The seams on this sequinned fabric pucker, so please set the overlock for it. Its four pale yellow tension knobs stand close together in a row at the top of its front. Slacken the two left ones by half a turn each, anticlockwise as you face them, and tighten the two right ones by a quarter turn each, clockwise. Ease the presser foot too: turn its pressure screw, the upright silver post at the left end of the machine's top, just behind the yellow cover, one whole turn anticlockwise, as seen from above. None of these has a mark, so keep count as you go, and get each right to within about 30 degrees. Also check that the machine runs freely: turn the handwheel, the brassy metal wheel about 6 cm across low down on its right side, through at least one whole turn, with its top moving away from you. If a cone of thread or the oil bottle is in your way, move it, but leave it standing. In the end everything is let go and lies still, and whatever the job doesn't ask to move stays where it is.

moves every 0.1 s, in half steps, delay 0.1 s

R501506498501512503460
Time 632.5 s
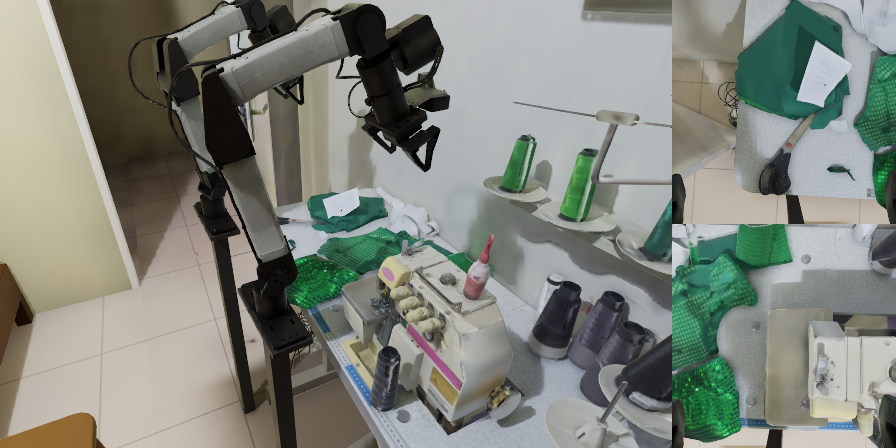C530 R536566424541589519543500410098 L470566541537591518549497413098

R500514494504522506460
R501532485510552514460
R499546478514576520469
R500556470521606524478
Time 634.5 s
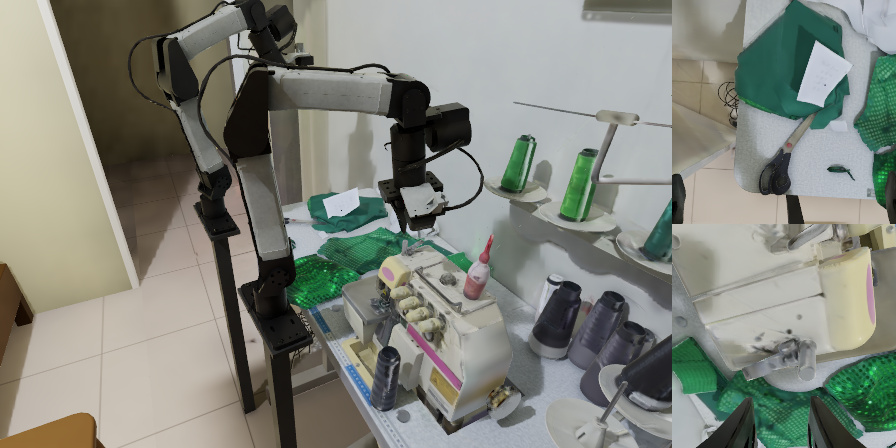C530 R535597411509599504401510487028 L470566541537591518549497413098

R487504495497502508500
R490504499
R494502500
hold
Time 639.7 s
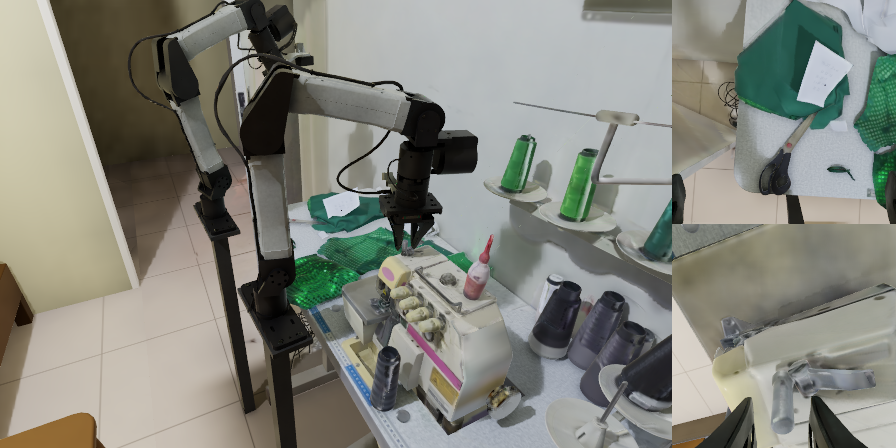C530 R536605411503600501599497510029 L470566541537591518549497413098

R501494504
R501494503503524499500
R500494500503548499500
R500494500502592501500
R499494502502626501500
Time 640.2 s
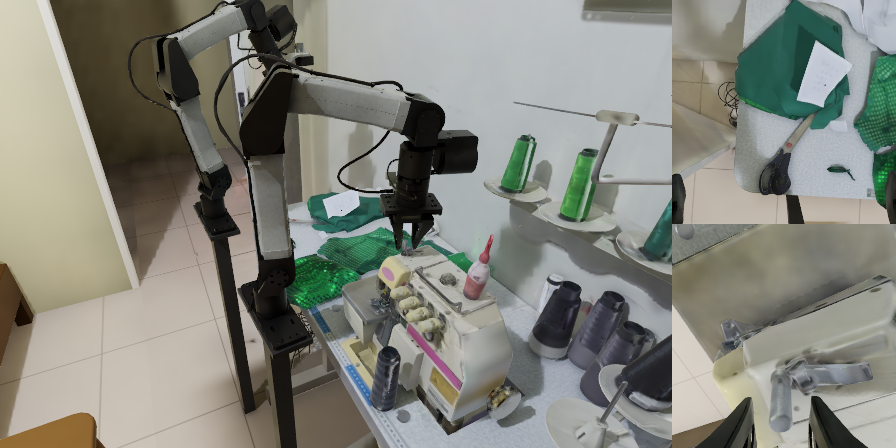C530 R536605411504600500600496498029 L470566541537591518549497413098

R501496504501652503500
R501496504501664503500
R501496504501670503500
R499496504501674503500
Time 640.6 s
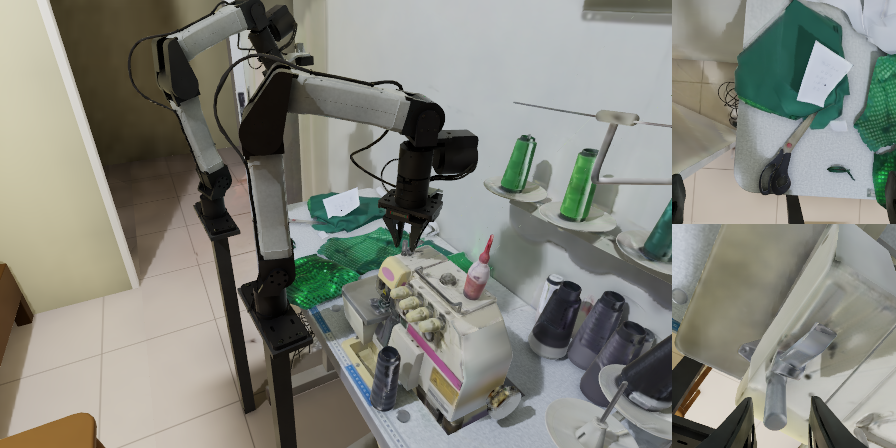C530 R536605410503600498576496436029 L470566541537591518549497413098

R499496504501676503500
R501496503501678503500
R499496502501678503500
R499496502501678503500
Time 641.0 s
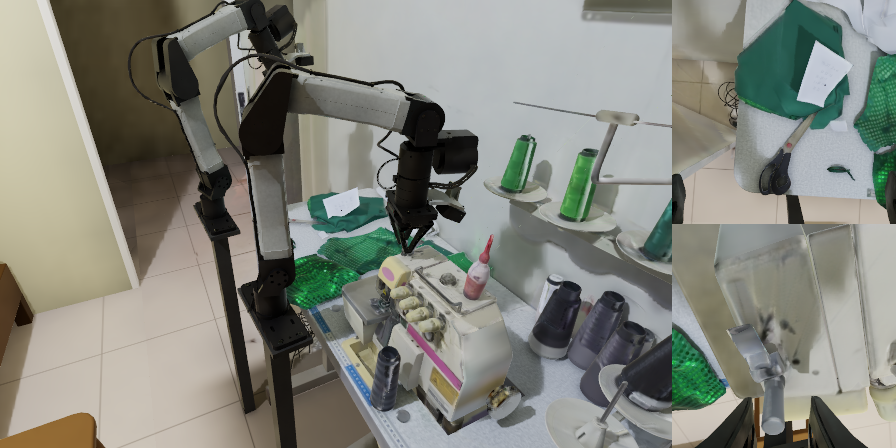C530 R535605408499600497494497400029 L470566541537591518549497413098

R499496502499678502500
R500496500499678504500
R500496500499678504500
R500496500499678504500
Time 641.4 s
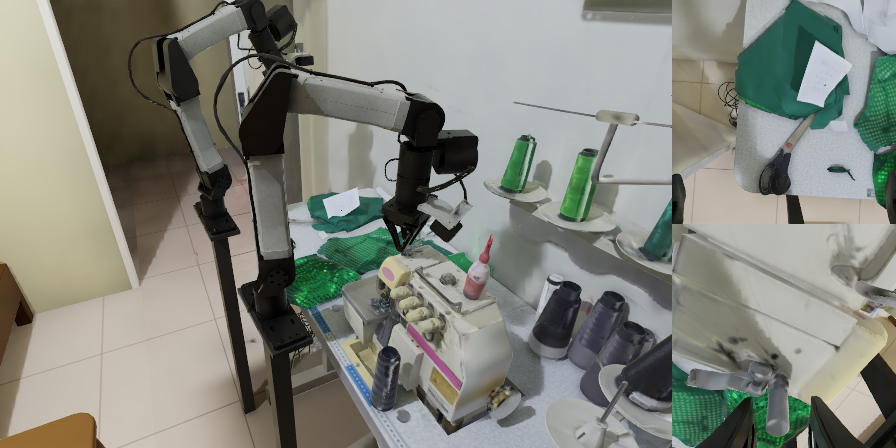C530 R533605409495600500422496437029 L470566541537591518549497413098

R501496498497630501500
R501496498497582501500
R501496498498542499500
R501496498498522499500
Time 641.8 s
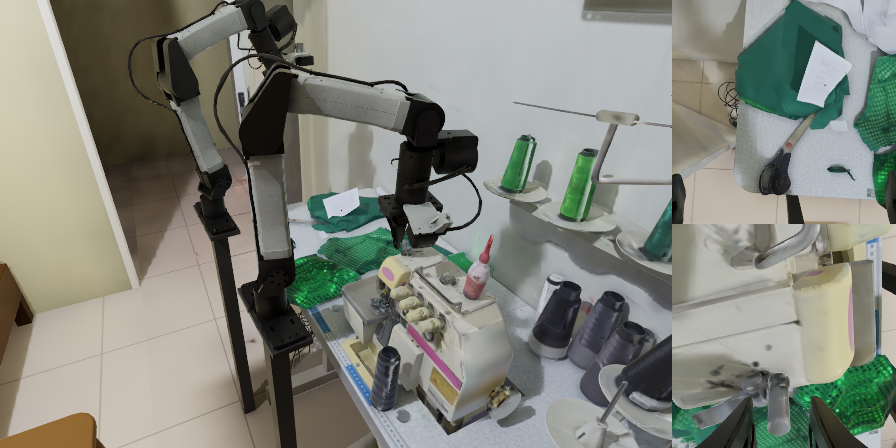C530 R532605410494600502402495483029 L470566541537591518549497413098

R501496498498512499500
R501496496498508499500
R501496496
R501496496
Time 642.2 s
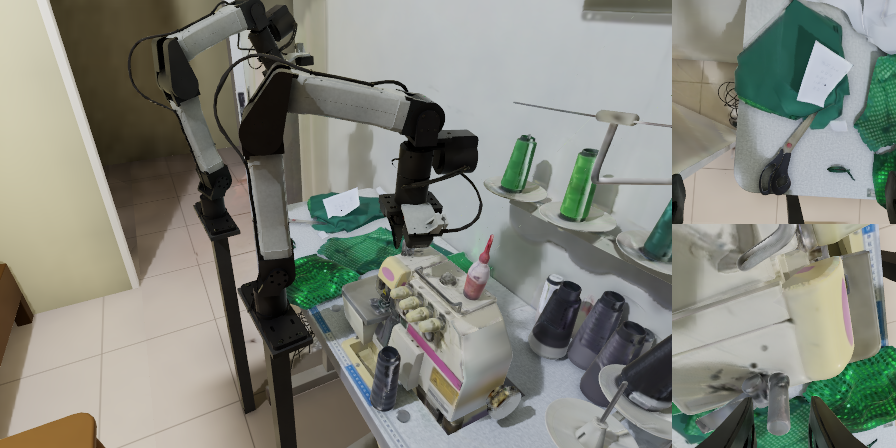C530 R532605410494600503401495489029 L470566541537591518549497413098

R501496496
R501496498
R501496498
hold
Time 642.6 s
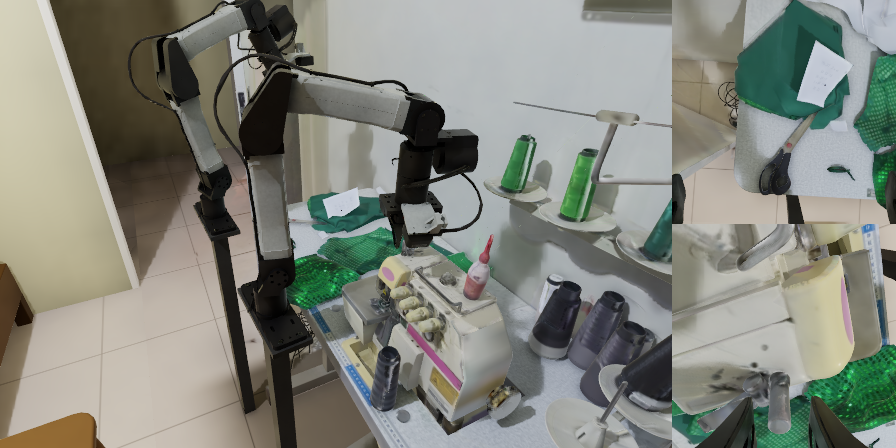C530 R532605410495600503401495489029 L470566541537591518549497413098

hold
hold
hold
hold
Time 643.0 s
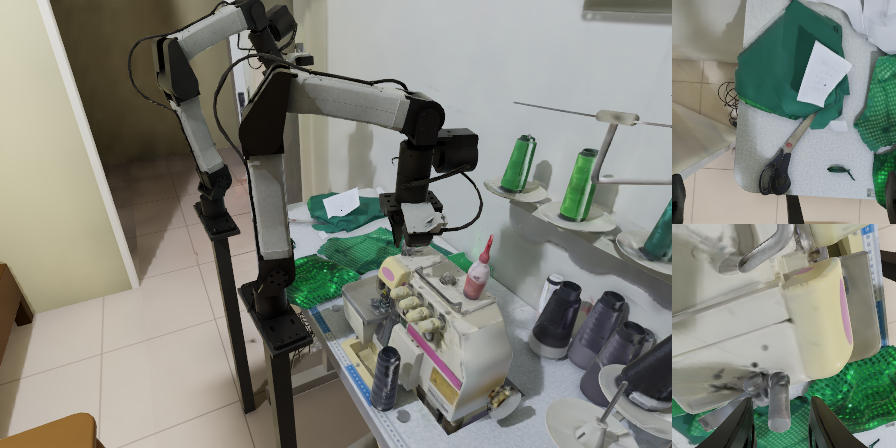C530 R532604410495600502401495489029 L470566541537591518549497413098

hold
R500500500498494499470
R500500500498490499470
R501500498498446499489
